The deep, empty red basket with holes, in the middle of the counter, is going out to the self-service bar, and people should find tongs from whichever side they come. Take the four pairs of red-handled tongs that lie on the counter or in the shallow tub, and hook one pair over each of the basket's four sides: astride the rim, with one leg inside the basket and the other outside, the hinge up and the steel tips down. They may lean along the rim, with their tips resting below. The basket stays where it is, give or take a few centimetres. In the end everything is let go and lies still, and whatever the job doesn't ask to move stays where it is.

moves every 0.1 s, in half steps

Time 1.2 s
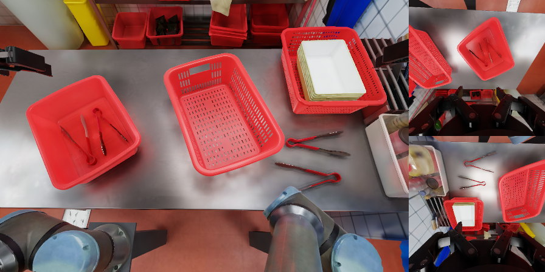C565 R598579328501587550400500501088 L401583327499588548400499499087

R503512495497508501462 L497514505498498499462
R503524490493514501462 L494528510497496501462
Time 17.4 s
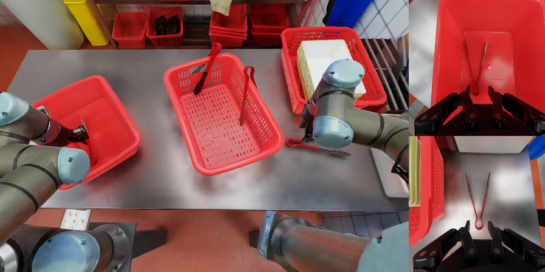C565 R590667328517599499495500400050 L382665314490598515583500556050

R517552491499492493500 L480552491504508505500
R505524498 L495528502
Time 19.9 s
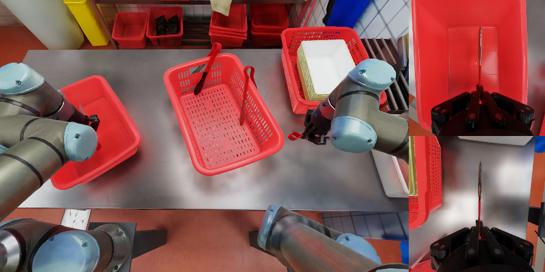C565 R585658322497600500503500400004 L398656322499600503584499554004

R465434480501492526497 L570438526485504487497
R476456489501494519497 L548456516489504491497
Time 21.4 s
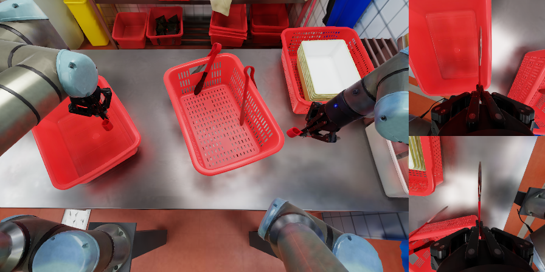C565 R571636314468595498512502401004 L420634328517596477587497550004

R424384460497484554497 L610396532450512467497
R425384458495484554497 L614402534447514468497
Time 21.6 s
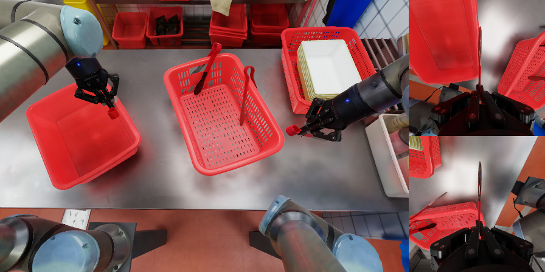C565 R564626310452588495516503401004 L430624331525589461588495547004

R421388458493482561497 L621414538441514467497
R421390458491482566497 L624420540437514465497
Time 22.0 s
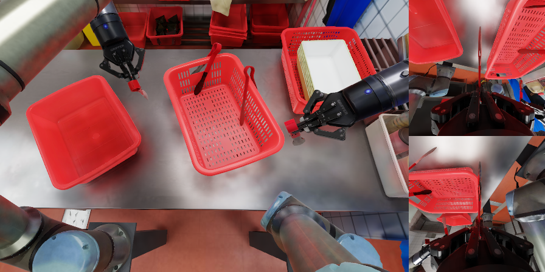C565 R549606302422560482526505404004 L452608338536560428591493541004

R420418459487482555497 L603414533452516475497
R429434467490484547497 L591420530457514478497
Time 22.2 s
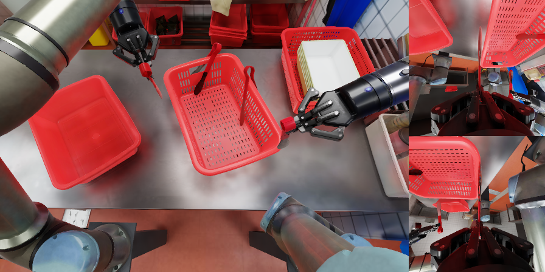C565 R542598298414545475531506405004 L461600341537545418592492537004

R452460480492490530517 L562442521471510486515
R468472487495492520517 L542462515480506491515
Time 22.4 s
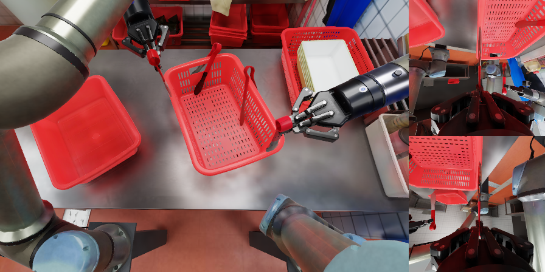C565 R537595296411536471534507406010 L467595343536536414593491535009

R487488495498498508517 L518486505492502498515
R494494499500498504505 L508494502497502498505
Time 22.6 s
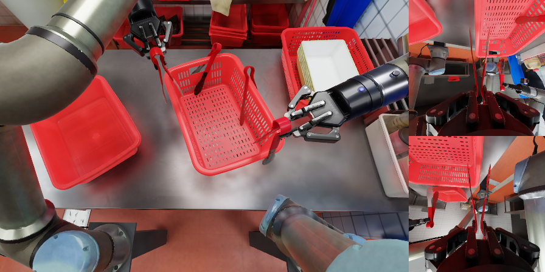C565 R536594296411534470535507406021 L468594343536533413593492535019

hold
hold
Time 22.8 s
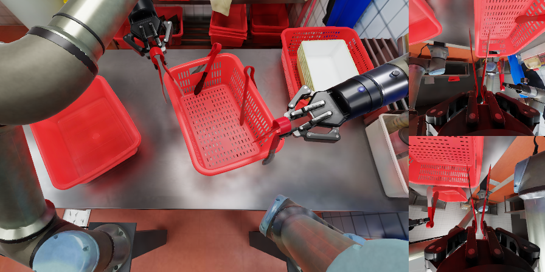C565 R536594296411533470535507406021 L468594343535533412593491534019

hold
hold
R500518500 L502520501
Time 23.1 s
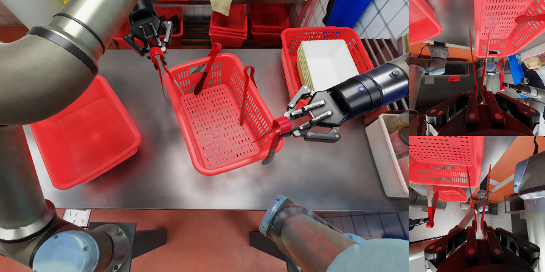C565 R536594296411533470535507406021 L468594344535533412593491534019

R498536499 L503536499
R494574499500502496500 L505572496503500502500
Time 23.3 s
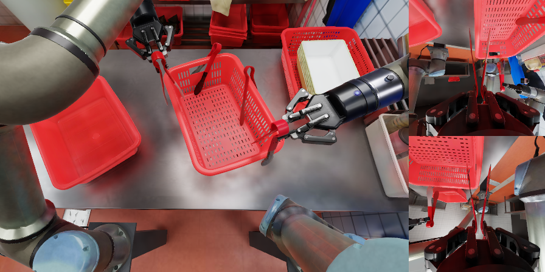C565 R536598296411534470534507406021 L469598344535533412594491534019

R491596500501502494500 L506594494505500503500
R486616501502502492500 L509614492508500502500
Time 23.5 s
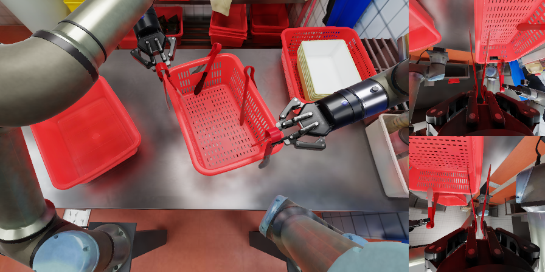C565 R535607296411536471534507406021 L469608343535535413594492534019

R486620501501502494500 L512618491508500502500
R485616503501502494500 L513614489508500502500
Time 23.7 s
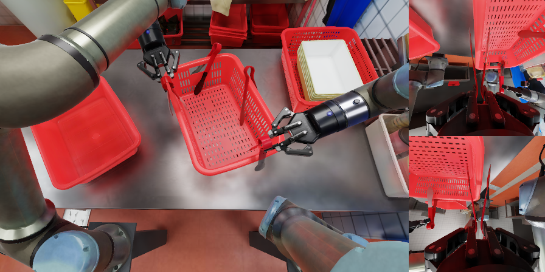C565 R534615296412538471534507406021 L470616343535537414594491534019

R487612502501500494500 L513608489508500502500
R489592503 L511588492506500501500
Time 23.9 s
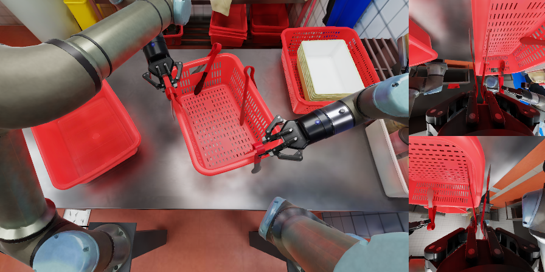C565 R532628296413540472534507406021 L471629341534540415594491534019

R492576502502500497500 L509572496
R495550502 L507550499
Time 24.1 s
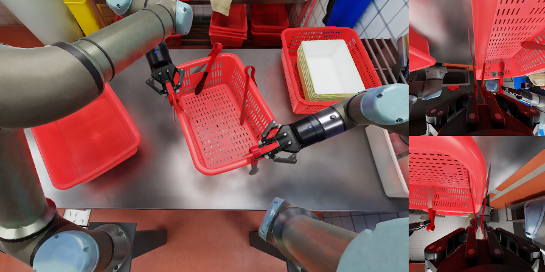C565 R532634297413541472534507406021 L472635341534541415594491533019

R496538500 L504540500
R498518499498500499529 L503520499500500500531
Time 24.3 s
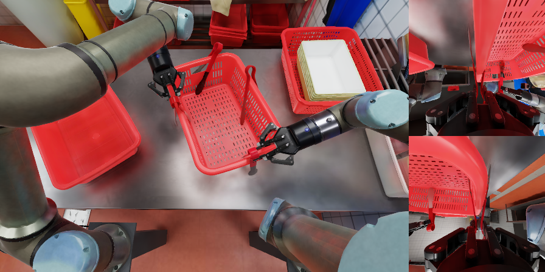C565 R532637297413541472534508406022 L473638341534541415594491533020

R498508499498500499529 L501508498500500500531
R500500500500500500527 L501500498500500500530
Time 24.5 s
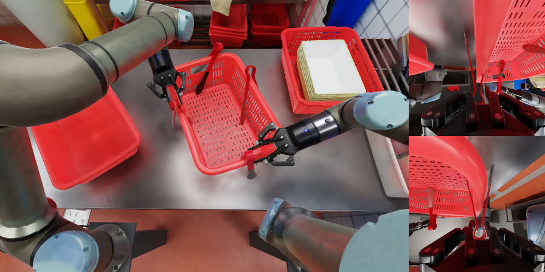C565 R531638297413541472534507406042 L473638341534541415594491533038

R500500500500500500514 L500498500500500500518
L500498500500500500506
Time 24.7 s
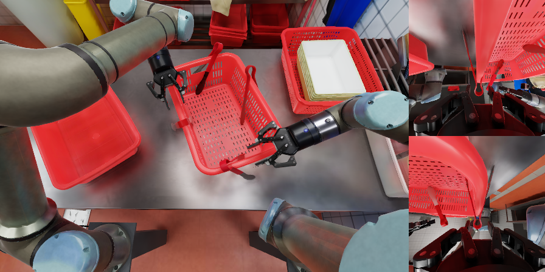C565 R531638297413541472534507406050 L473638341534541415594491533050

hold
hold
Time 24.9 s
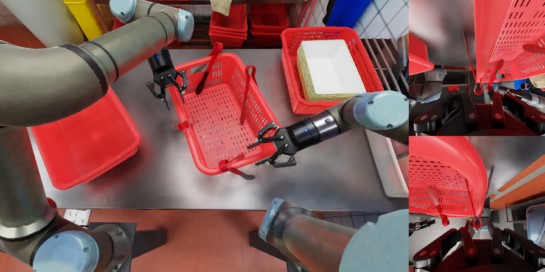C565 R531638297413541472534507406050 L473638341534541415594491533050

hold
R508490502499500497500 L496490507501500503500
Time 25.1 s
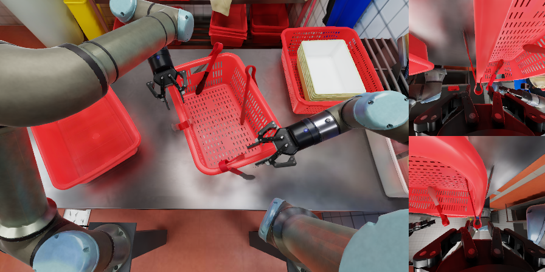C565 R531638297413541472534507406050 L473638341534541415594491533050

R513480505 L495482513503500504500
R533452511499500490500 L487454532507500508500
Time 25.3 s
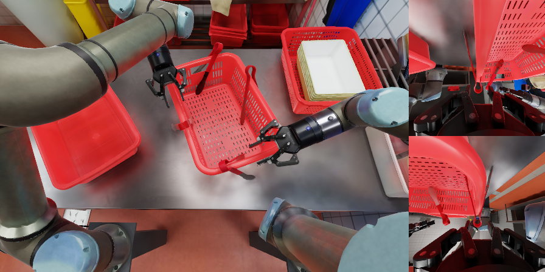C565 R533635297414543472534506406050 L472636343533542416594492533050

R545434514499500486500 L482436545509498512500
R555420517497502480500 L477418553512498516500
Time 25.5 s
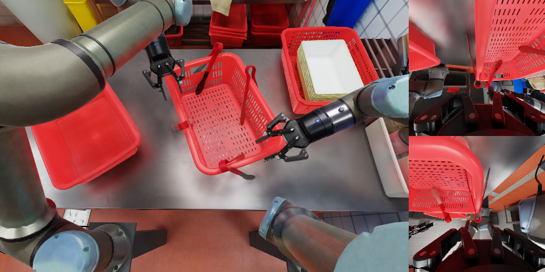C565 R538629299416547472534504406050 L470629347532546417594495534050

R553420516499502481500 L478422552512500516500
R541440514499500486500 L483440539509500512500
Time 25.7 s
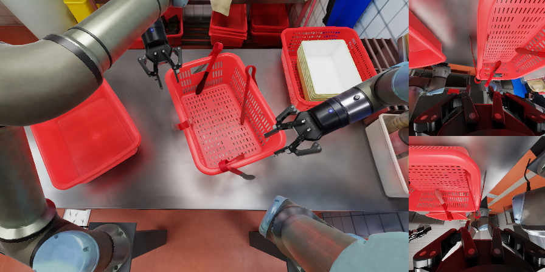C565 R542622300419552472534501406050 L469622352530551419594498533050

R527458509499500490500 L487464527507500508500
R512484502 L493486512
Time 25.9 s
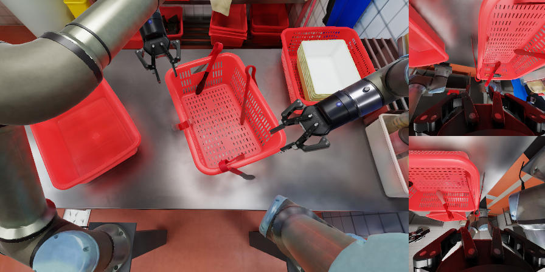C565 R544619301420553471534500406050 L468619353529553420594500534050

R506492501 L496496507
hold
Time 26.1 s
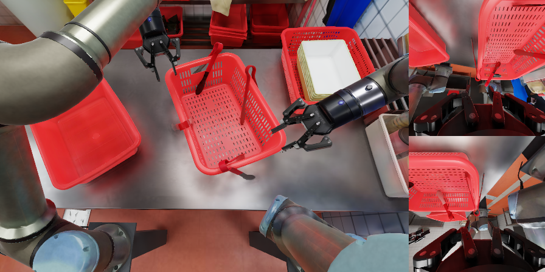C565 R545618301421554472534500406050 L468618354528554421594500533050

L497504501
L498504499
L498504499
hold
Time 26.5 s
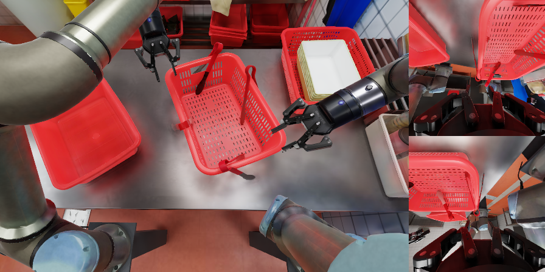C565 R545618301421554472534500406050 L467619354528554420594500534050

hold
hold
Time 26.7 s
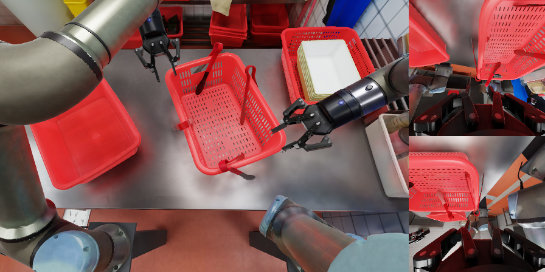C565 R545618301421554472534500406050 L467619354528554420594500534050

hold
hold
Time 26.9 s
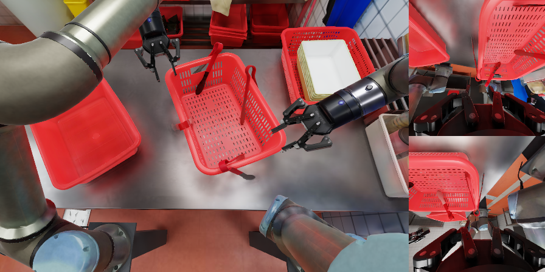C565 R545618301421554472534500406050 L467619354528554420594500534050

hold
hold
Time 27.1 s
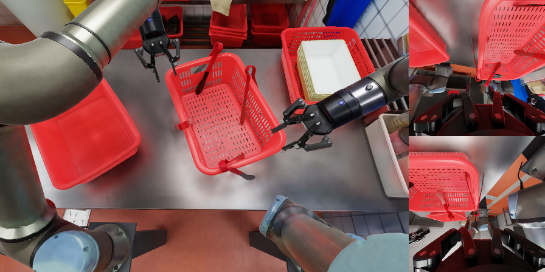C565 R545618301421554472534500406050 L467619354528554420594500534050

hold
hold
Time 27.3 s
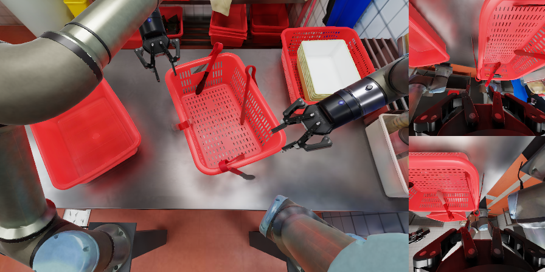C565 R545618301421554472534500406050 L467619354528554420594500534050

hold
hold
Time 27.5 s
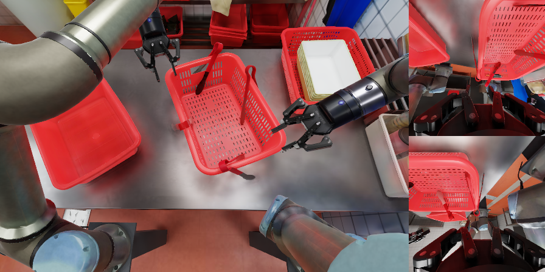C565 R545618301421554472534500406050 L467619354528554420594500534050

hold
hold
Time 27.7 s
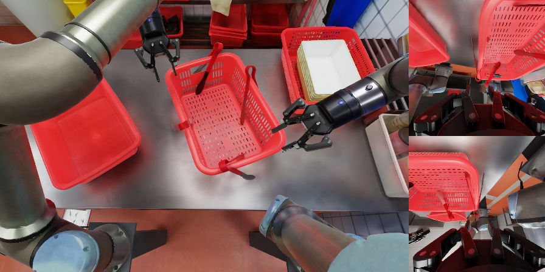C565 R545618301421554472534500406050 L467619354528554420594500534050

done
